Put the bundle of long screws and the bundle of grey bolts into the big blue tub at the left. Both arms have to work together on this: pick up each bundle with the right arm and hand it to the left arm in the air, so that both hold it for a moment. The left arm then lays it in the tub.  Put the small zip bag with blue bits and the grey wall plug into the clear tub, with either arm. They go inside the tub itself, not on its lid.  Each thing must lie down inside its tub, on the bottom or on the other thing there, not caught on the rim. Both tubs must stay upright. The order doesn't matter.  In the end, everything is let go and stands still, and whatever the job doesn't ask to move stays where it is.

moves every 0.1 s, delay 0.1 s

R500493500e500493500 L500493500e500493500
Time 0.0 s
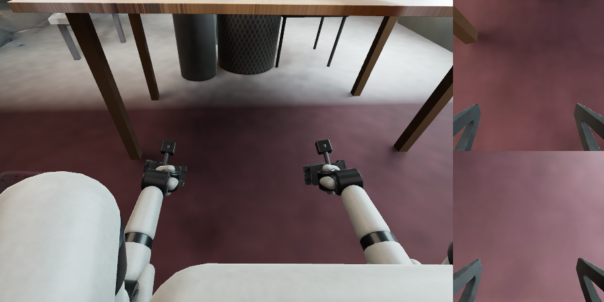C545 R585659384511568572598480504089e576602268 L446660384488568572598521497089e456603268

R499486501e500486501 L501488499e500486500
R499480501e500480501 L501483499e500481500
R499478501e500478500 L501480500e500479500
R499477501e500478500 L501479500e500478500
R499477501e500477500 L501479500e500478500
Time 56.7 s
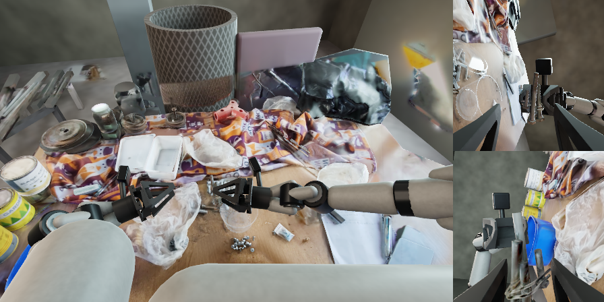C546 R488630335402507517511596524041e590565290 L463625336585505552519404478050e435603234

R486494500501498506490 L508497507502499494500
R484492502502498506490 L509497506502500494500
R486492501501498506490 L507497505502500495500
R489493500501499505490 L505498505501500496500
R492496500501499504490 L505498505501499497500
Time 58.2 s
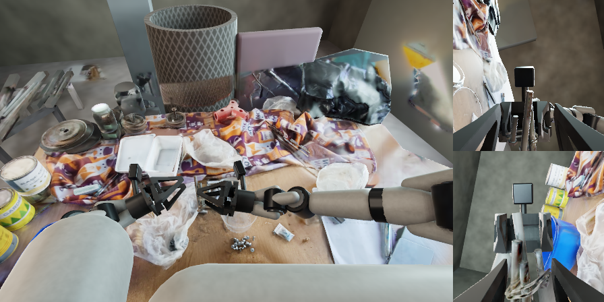C546 R478628333401493513496597524041e584572291 L469623340585491552506403475050e438605237

hold
L509501501
L516501502
L518502502
L512500501
L509501501
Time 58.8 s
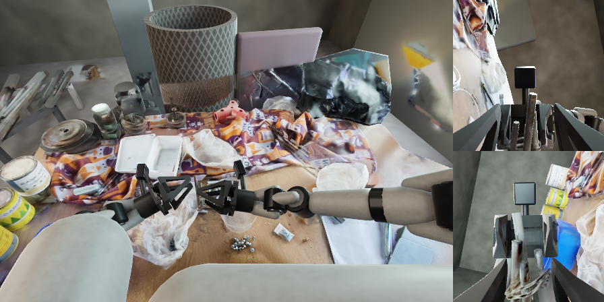C546 R478627333401493513496597525041e584572291 L474624341585490552505403474050e440606237

L509500501
L510500501
L509499501
L508500500
L508500500
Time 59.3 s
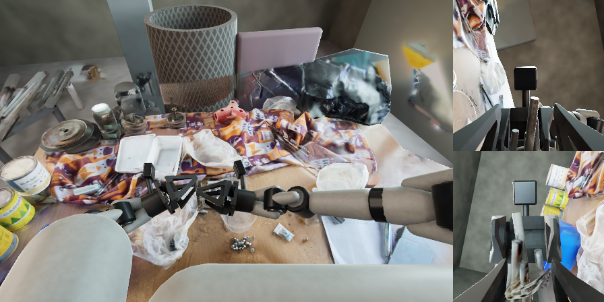C546 R478627333401493513496597525041e584572291 L478624342585490552505403474050e442608237

L506500501
L504500500500499500493
L501500500500499500493
L501500499500500500486
L500501499499500500486
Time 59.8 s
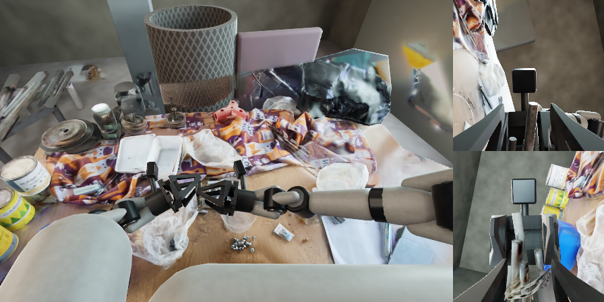C546 R478627333401493513496597525041e584572291 L480623342584490553505404474041e444608237

L500500499499500501486
L500500499499500501486
L500499499500500500486
L500499499500500499486
L500499499500500499493
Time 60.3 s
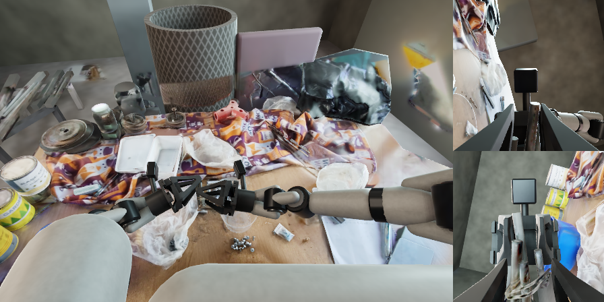C546 R478627333401493513496597525041e584572291 L480624343584491553506404474025e444608237

L500500499500500500493
L500500500500500500493
hold
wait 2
R500500500500500500518
R500500500500500500518
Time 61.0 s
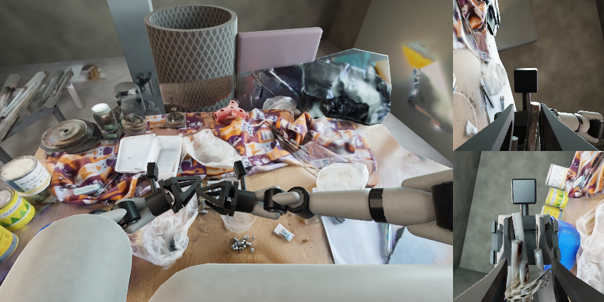C546 R478628333401493513496597525042e584572291 L480624342584491553506403475025e444608237

R500500500500500500514
hold
hold
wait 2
R514500502500499499500 L488499497
R529500505 L476500494500500502490
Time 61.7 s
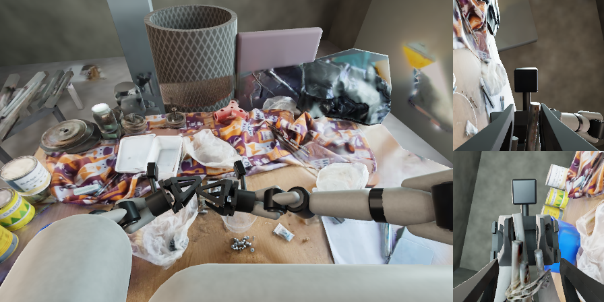C546 R478627333401492513495597525057e585571291 L480623342584491553506404474025e443608237

R526501505 L479501495
R523506502501499493493 L479503491497500506490
R521508498502496489493 L474503487496500510490
R519506498503496489494 L471504489497499511490
R520510498502497488500 L474504488497500511490
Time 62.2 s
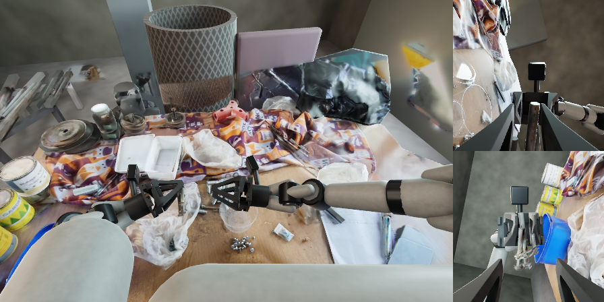C546 R488627335400498510501596528050e589566291 L467624339584500555516404477025e438605234

R518512494502496487500 L472505485496501513490
R516511493502495487500 L471505488496500513490
R516509496502496487500 L473505488496500513490
R517509495502496486500e508488498 L471506486496500514490
R516510494502496488500e507491497 L471506487496500514490
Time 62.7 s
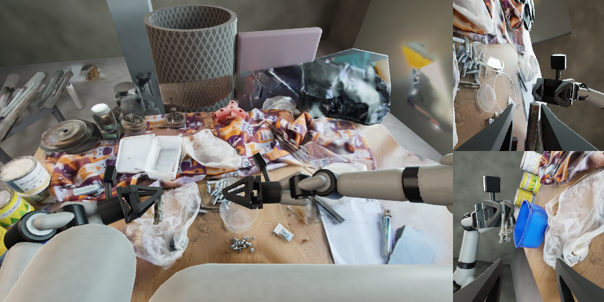C546 R496631334402517504518593533049e592559291 L453626333581519555534408482025e432600231

R517509496502496488500 L473506487496500514490
R518510496502496486500 L471506485496500515490
R516508497503497487500 L471506487496500513490
R516510495503496488500 L473506486496500513490
R518511493502495486500 L469505486496500514490
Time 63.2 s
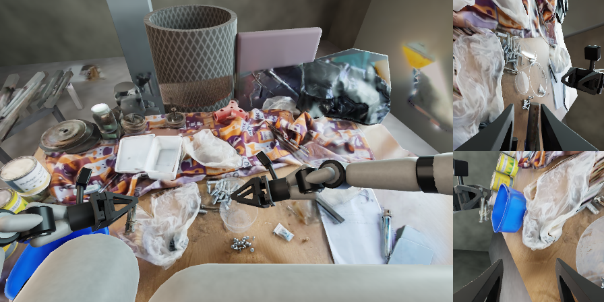C546 R503634333406535500533586539049e594553291 L438628327573541554555418487025e426595226

R517510495502496487500 L471505487496500513490e488485492
R517508498503497487500 L473505487496501512490
R519510495502496486500 L469506485496500514490
R518509494502496488500 L470505488497499513490
R518508496503496488500 L471505488497499512490
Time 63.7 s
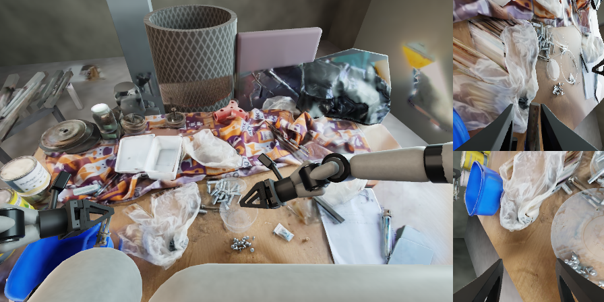C546 R510638331416553496546577545049e594548291 L424631321562559551572432492025e422588222

R519510494502496486500 L468505487496500513490
R517509495502496487500 L469504488496499513490
R517508496503496488500 L471504488497500513490e500496496
R518509495503496486500e502495499 L467505486496500514490e501498495
R517508495502496487500 L471502489497499512490
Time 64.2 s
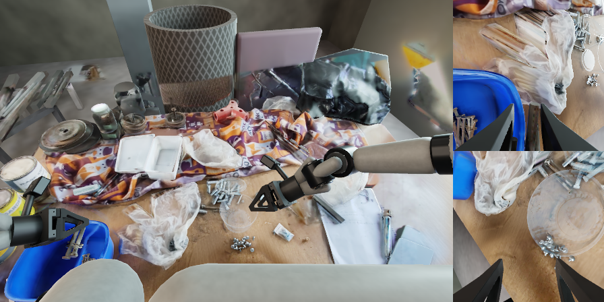C546 R517642330428569494557564551049e594543292 L408633315546574548586449496025e420584220

R517507497502496488500 L473504489497499512490
R520510497503496486500 L468507486496499515490
R517508498503497488500 L472505489497500513490
R518510494503496487500 L473510490496500514490e504504498
R520511494503494484500 L470517489496499517490e507508498
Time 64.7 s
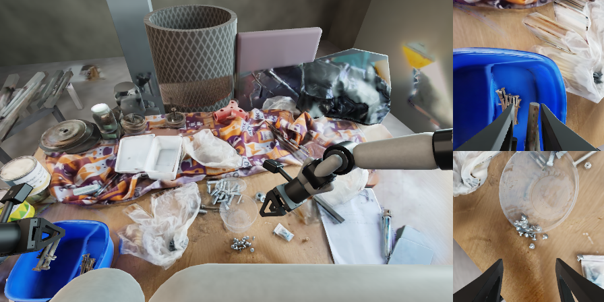C546 R525645329443582494566550557049e593541292 L394636309528585544595469500025e420583217

R515508496502496488500 L484512494498499511490
R512508499503497490500 L492518499498500510490
R517512498503496487500 L492529499497500514490
R517512496502496487500 L495529498497499512490e512516501
R515513499503496488500 L496526500499499509490e514518502
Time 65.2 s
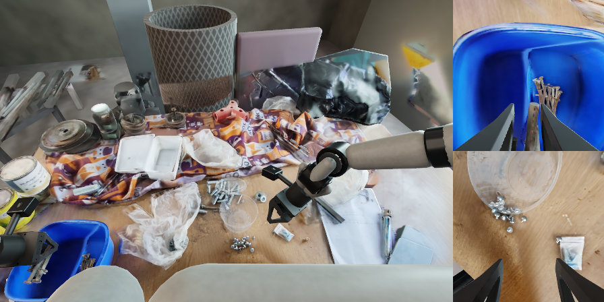C546 R531650327461592494569534563049e591541294 L387648305508592538599490502025e422586217

R516515500503496487500 L497527505500499508490
R516517498502496487500 L499530504500500507490
R515521499503496486500 L495530500500499505490
R517527499503495485500 L494531501501499503490
R513522497502496488500 L496522502
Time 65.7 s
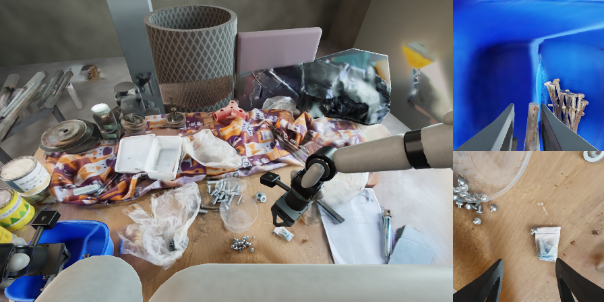C546 R537657329480598498571516569049e586544297 L387664305500593537600500502025e427592218

R512524498502495487500 L497517502
R516530501503494484500 L493515503e506509508
R511522499502496489500 L496510503500500501514e506508506
R503509494500498496500 L500503502500499500513
R503500498 L499498503501500500511
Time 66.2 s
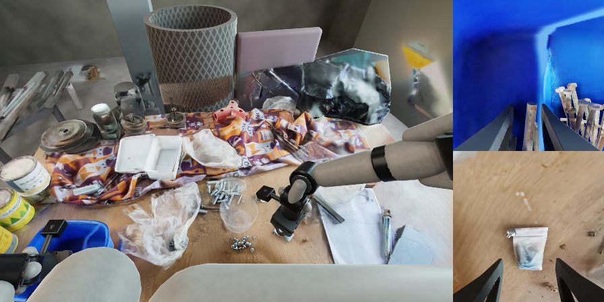C546 R542668329498600500568501574049e579552300 L386673305499593537600500503031e429596221

R504499500 L498498502
R504499500
R504499500
R503500499
R502500499 L499488500
